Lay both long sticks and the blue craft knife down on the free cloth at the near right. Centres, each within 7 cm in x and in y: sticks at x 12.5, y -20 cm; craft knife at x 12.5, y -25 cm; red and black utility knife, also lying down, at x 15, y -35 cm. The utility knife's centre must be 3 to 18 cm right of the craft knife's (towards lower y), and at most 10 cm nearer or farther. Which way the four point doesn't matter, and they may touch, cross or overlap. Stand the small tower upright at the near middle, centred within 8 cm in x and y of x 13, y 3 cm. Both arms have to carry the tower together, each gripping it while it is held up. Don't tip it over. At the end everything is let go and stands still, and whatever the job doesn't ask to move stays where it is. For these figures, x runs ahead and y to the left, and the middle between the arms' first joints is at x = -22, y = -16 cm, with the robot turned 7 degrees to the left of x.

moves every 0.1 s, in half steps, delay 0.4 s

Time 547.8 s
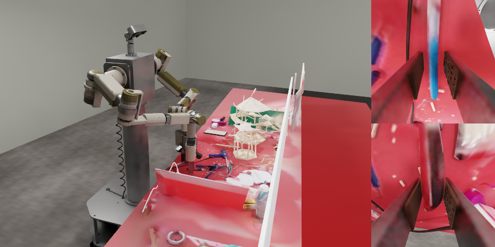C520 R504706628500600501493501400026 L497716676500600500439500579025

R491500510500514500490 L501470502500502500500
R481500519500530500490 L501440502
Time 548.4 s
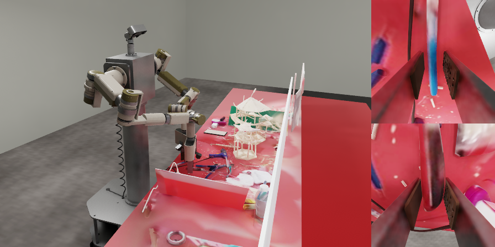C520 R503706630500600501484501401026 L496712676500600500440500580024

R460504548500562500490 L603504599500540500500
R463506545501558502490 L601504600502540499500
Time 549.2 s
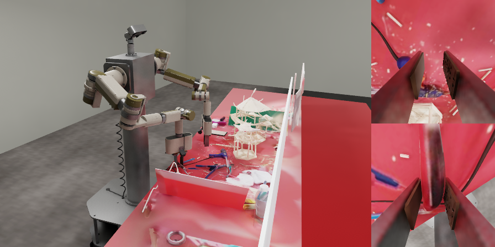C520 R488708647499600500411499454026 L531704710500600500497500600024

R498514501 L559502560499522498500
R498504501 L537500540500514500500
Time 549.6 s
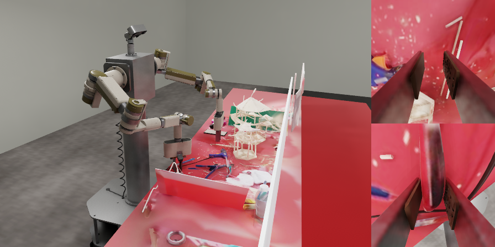C520 R486715648499600500406499465026 L551704729500600500527500596024

hold
hold
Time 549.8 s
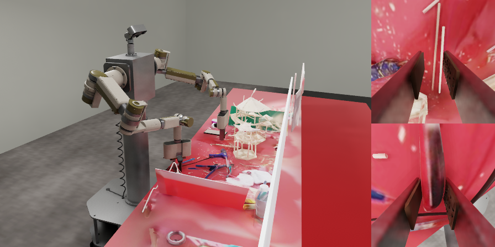C520 R486717648499600500406499465026 L556704735500600500534500594024

hold
R502500499500500500521 L499522498500500500515
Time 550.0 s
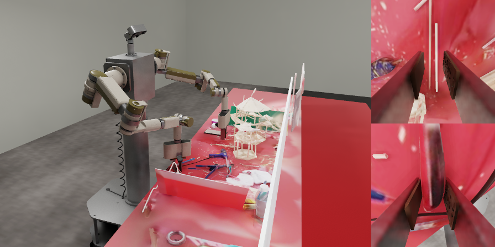C520 R486717648499600500406499465026 L558704736500600500535500594024

R500500500500500500521 L499544496500502500515
R500470500500500500512 L497550497
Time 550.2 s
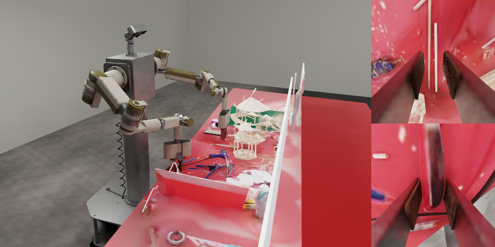C520 R486717648499600500406499465026 L558704737500600500535500594024

R502440499 L497548499
R530422470 L497536499
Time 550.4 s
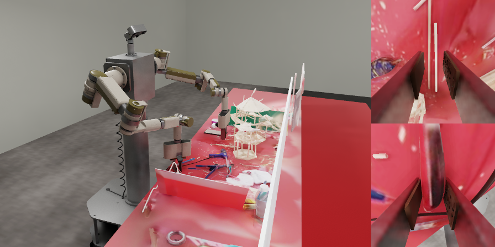C520 R486717648499600500406499465030 L558705736501600499535500594030

R554412443 L498524501
R564436430 L500512500
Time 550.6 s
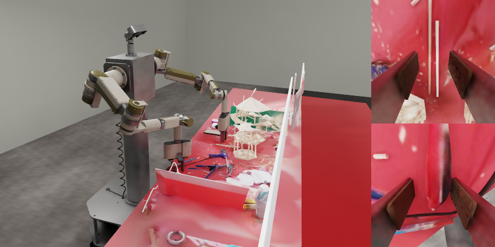C520 R486716648499600500406499465046 L558710736501600499536500593039

R567464427
R550478444
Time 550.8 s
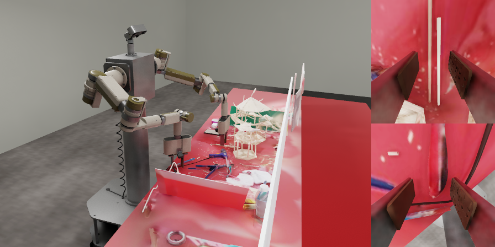C520 R486711649499600501406499465046 L558714736501600499536500593039

R534486465
R515494484
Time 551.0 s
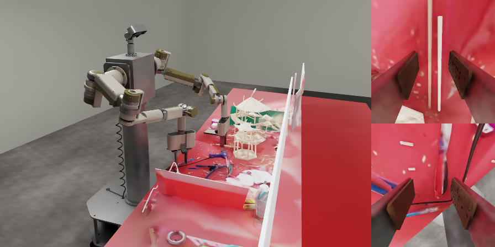C520 R493700641499600501407500465046 L558717736501600499536500593039

R503498497
hold
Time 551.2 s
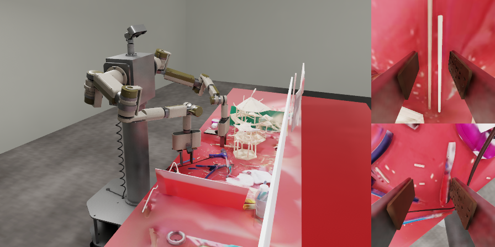C520 R498698635499600500407499464046 L558717736500600499536500593039

hold
L500500500500500500460
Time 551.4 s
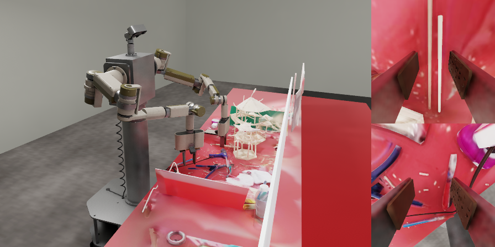C520 R502696631500600500406500465046 L558717736500600499536500593039

L500502500500500500460
L500502500500500500483
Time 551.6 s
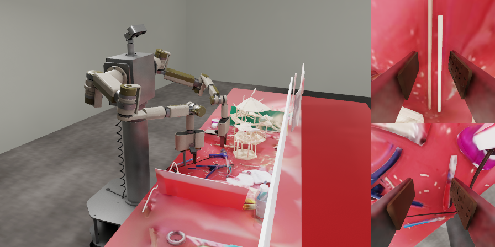C520 R503696630500600500406500465046 L558717736500600499536500593039

L500500500500500500493
L500500500500500500493
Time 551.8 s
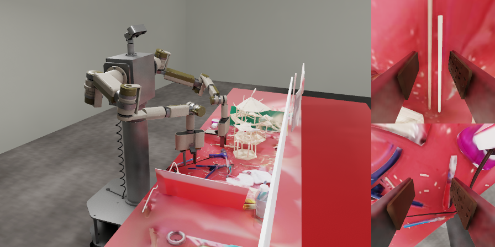C520 R503696630500600500406500465046 L558717736500600499536500593028

L500500500500500500493
hold
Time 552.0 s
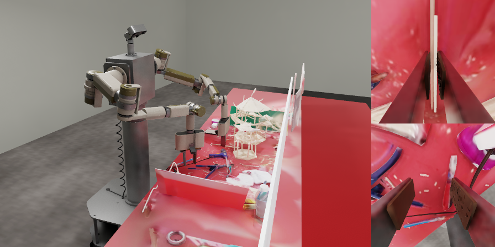C520 R503696630500600500406500465046 L558717736501600499536500593008

hold
hold
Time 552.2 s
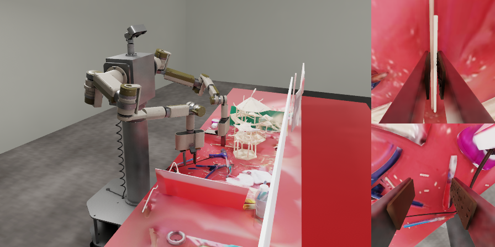C520 R503696630500600500406500465046 L558717736501600499536500593008

hold
L498472501
L498442501
L472430474500482500493
L442428451500462500493
L418458430500458500493
L405488417500456500493
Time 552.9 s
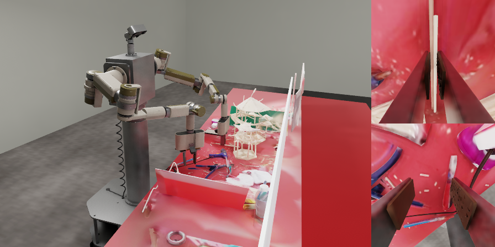C520 R503696630500600500406500465046 L557713736500600499536500593008

L395500414500454500493
L394500417500456500493
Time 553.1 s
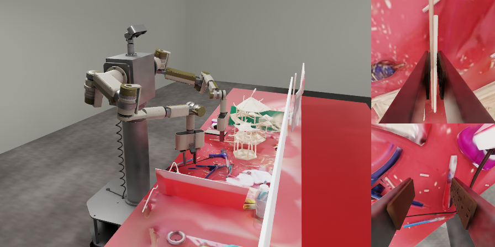C520 R503696630500600500406500465046 L553706733500600500525500597008

L393500415498456501493
L395500414498456501493
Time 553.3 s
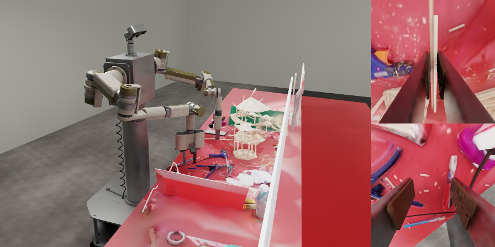C520 R503696630500600500406500465046 L544702725501600500507500600008

L393500415500456500493
L393498413500456500493
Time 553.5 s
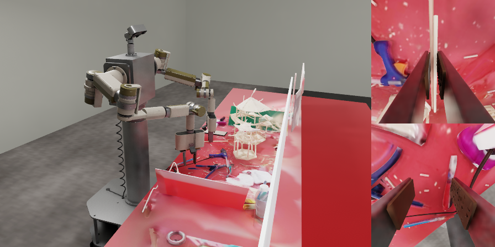C520 R503696630500600500406500465046 L533702716500600500488500599008

L393498415500458500493
L399500419500458500493
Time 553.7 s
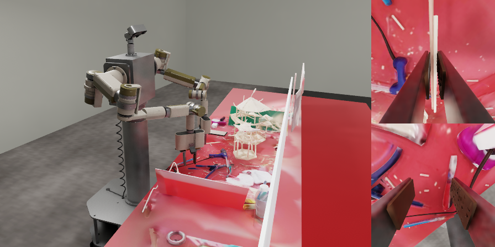C520 R503696630500600500406500465046 L522702707500600499471501596008

L415520435498464501493
L433538448498468501493
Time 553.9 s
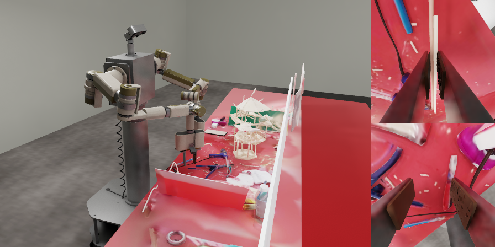C520 R503696630500600500406500465046 L511702698501600500454501589008

L458550470501480502493
L481556490501492502493
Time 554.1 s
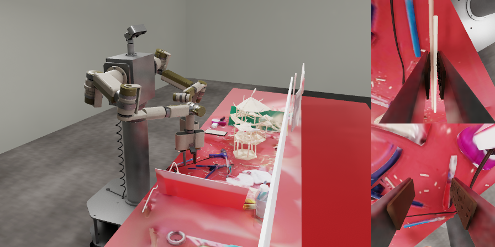C520 R503696630500600500406500465046 L500702689501600500439501579008

L493546498
L496534499
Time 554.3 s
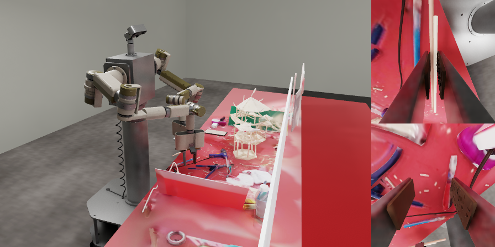C520 R503696630500600500406500465046 L492705682501600499429501570008

L498518501
L498504501
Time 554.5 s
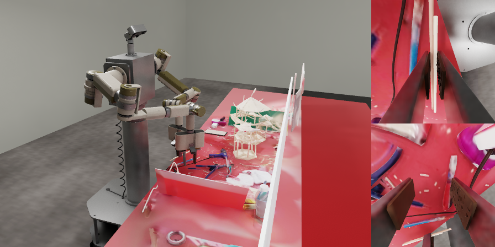C520 R503696630500600500406500465046 L489711680501600500425501566008

hold
hold
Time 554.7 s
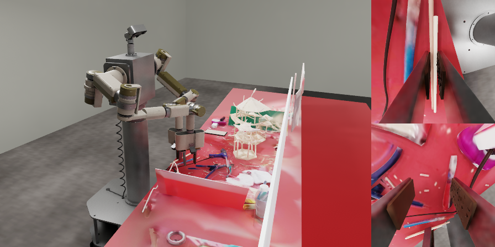C520 R503696630500600500406500465046 L488715680500600500424501565008

R499500498500500500494 L500500500500500500514
R500500500500500500494 L500500500500500500512
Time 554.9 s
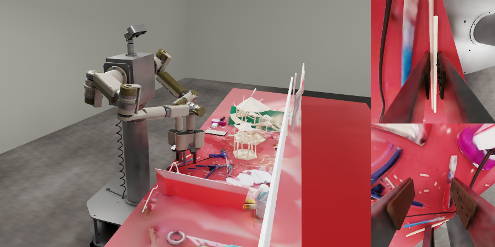C520 R503696630500600500406500465046 L488717680500600500424500565008

hold
hold
